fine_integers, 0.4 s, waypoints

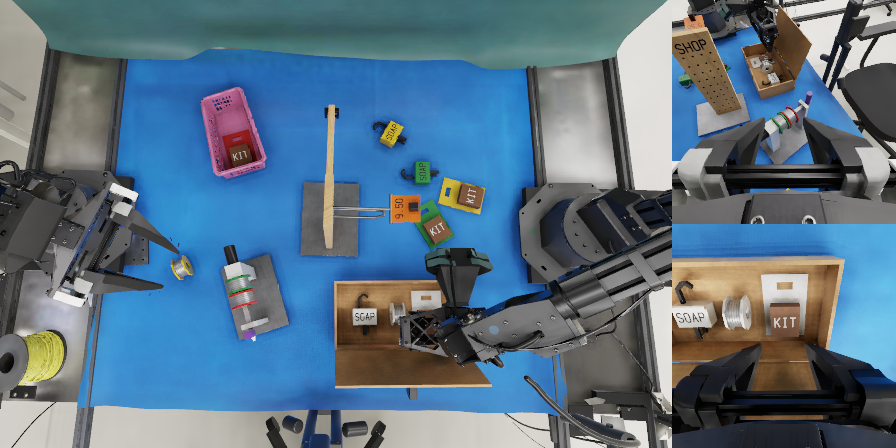R -174 -191 75, -1 0 -100, 3 -100 0, 48. L -94 213 248, -31 -84 -44, -94 35 1, 43. Camera -132 -15 771, 19 0 -98, 2 -100 1
-17418,-19128,7471,-31377,-489,80,4808,-9383,21291,24808,12084,-17271,7481,4274

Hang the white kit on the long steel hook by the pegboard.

-16312,-19566,3538,-31400,-273,-1875,4832,-9375,21286,24804,12095,-17286,7491,4258
